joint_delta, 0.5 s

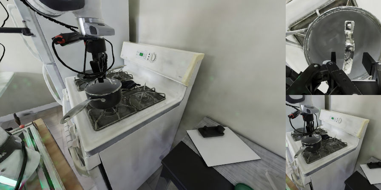R joints -7 -30 6 -155 4 127 40, 373 -4 170, 2 1 -100, 70 72 2, 51. Camera 151 -411 353, 68 51 -53, 62 -78 5

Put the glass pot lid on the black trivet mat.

R499518503500496513499460
